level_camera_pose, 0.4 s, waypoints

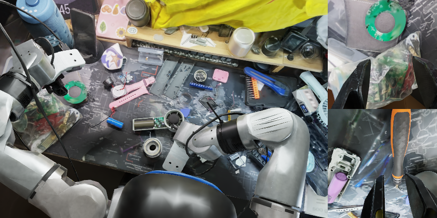R 62 695 92, 4 100 6, -87 1 49, 22. L -284 617 232, -9 100 1, 56 6 -82, 44. Camera 737, 0 96 26, 100 0 0
R516674273504600506413501549022 L429654308491600501556506418044

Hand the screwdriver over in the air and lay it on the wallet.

R514674273504600507410501544022
